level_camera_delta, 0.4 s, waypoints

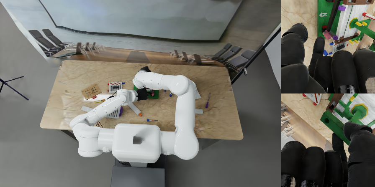R 30 1115 729, 0 100 -1, -19 -1 -98, 13, tips 14 -133 184, 13 -157 184, -3 -130 114, 11 -124 105, 25 -126 96. L -7 1154 572, -10 99 10, 82 3 57, 24, tips -14 140 200, -13 162 187, -25 138 99, -4 131 97, 12 130 94. Camera 1308, -1 88 47, 100 1 0

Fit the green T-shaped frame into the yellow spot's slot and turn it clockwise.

R499501499501506498487t500500500i500499500l500500500 L500500500500500500503t501501500i500499500
